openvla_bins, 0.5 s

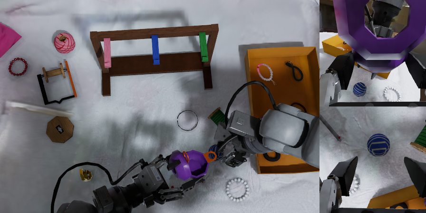R 179 113 1164, -25 23 94, 33 -90 30, 65. L 79 136 1009, 89 -39 25, 46 79 -40, 64. Camera 1229, 0 -32 -95

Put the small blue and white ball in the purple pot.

119 134 155 129 128 128 170 128 128 128 128 128 128 60
